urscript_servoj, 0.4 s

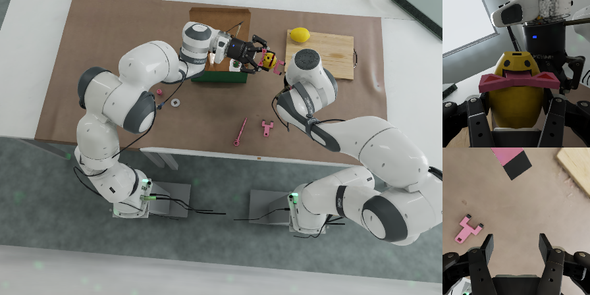R joints 25 -30 1 -150 -11 126 -5, 377 -254 164, 16 -9 -98, 60 -78 17, 64. L joints -49 21 16 -106 -101 96 146, 451 -151 275, -31 -95 0, -89 29 -34, 59. Camera -141 -8 1182, 26 1 -97, 8 -100 1
servoj([0.4413, -0.5158, 0.0120, -2.6119, -0.1971, 2.2054, -0.0820]) # right
rq_move(68) # right
servoj([-0.8493, 0.3633, 0.2740, -1.8508, -1.7684, 1.6815, 2.5518]) # left
rq_move(83) # left

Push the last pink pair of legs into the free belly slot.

servoj([0.4100, -0.4889, 0.0557, -2.7061, -0.1385, 2.2827, 0.1559]) # right
servoj([-0.8504, 0.3633, 0.2740, -1.8508, -1.7684, 1.6815, 2.5518]) # left
rq_move(198) # left
